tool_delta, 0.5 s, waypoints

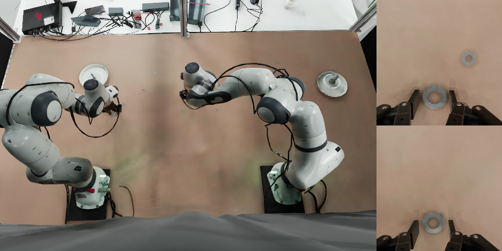R 13 1283 611, 0 100 -1, 100 0 4, 48. L -462 1298 532, 0 100 0, 100 0 3, 48. Camera 1309, 0 95 33, 100 1 0

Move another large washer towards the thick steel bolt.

R500500500 L502499499500501500453
